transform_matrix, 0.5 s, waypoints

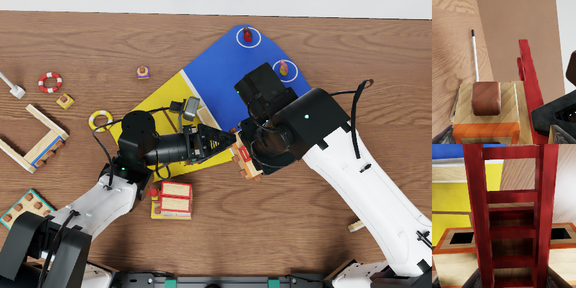R 258 -53 228, 17 16 -97, -86 -45 -23, 31. L 282 -4 207, 18 -98 -9, -18 -12 98, 48. Camera 15 40 893, 36 -3 -93, 0 -100 3
right matrix: 0.477 -0.862 0.173 0.258 -0.877 -0.453 0.161 -0.053 -0.060 -0.228 -0.972 0.228; gripper: 0.031
left matrix: 0.966 -0.184 0.179 0.282 0.158 -0.123 -0.980 -0.004 0.203 0.975 -0.090 0.207; gripper: 0.048

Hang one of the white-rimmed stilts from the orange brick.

right matrix: 0.469 -0.866 0.172 0.257 -0.882 -0.451 0.136 -0.057 -0.040 -0.216 -0.976 0.224; gripper: 0.020
left matrix: 0.947 -0.005 0.320 0.322 0.306 -0.276 -0.911 0.039 0.093 0.961 -0.260 0.233; gripper: 0.050
